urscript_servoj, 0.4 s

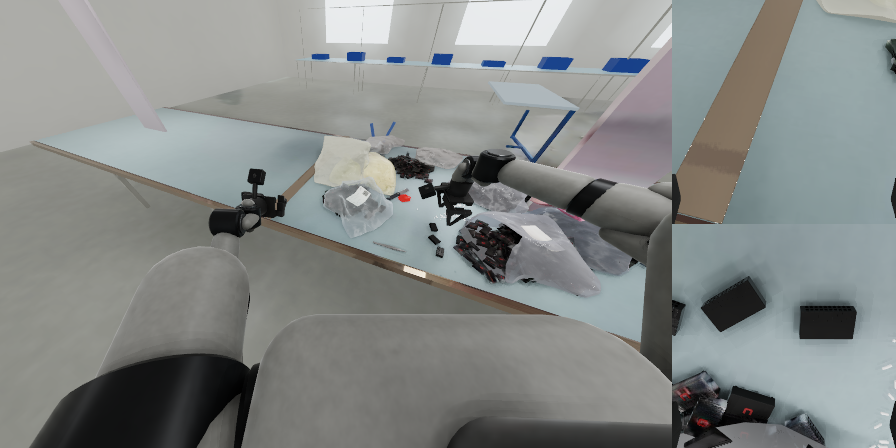R joints -45 58 -42 -100 -21 30 -83, 537 -314 104, 0 -5 -100, 100 -9 0, 89. L joints 11 23 17 -133 19 55 -15, 580 281 125, 88 -15 -44, -17 -99 0, 89. Torso joints 560. Base. Camera 62 58 534, 70 0 -71, 0 -100 0
servoj([-0.7816, 1.0132, -0.7368, -1.7379, -0.3627, 0.5285, -1.4503]) # right
rq_move(2) # right
servoj([0.1835, 0.4099, 0.3032, -2.3279, 0.3352, 0.9618, -0.2697]) # left
rq_move(2) # left
set_torso([0.560])
set_base([0.000, 0.000, 0.0000])

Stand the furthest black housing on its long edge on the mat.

rq_move(3) # right
set_base([0.017, -0.003, 0.0172])
